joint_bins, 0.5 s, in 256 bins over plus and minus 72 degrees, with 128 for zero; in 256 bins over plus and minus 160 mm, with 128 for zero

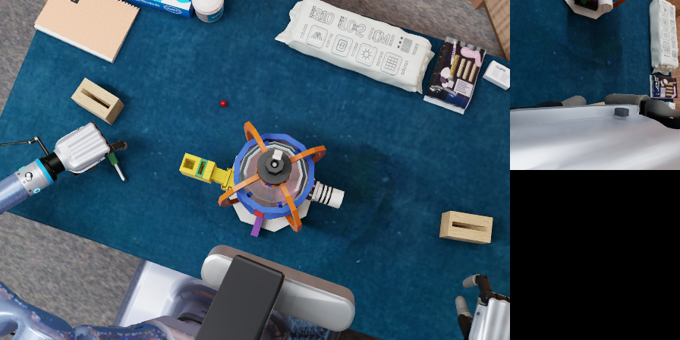R joints 19 -46 -22 -115 -85 105 6, 307 -385 284, 39 52 -76, 88 2 47, 20, tips -23 86 132, -28 124 131, -29 84 76, -47 87 73, -63 88 64. L joints -10 -85 -16 -40 134 76 -22, 333 381 48, -2 -33 -94, 77 -61 19, 73, tips 33 63 138, 38 154 134, 36 85 76, 53 87 71, 71 91 66. Camera 214 -22 1363, 16 6 -99, 35 -94 0

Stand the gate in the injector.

128 128 128 128 128 128 128 67 128 128 128 128 128 128 128 128 128 128 128 128 128 128 128 128 128 128 129 128 128 127 207 128 128 128 128 128 128 128 128 128 128 128 128 128 128 128
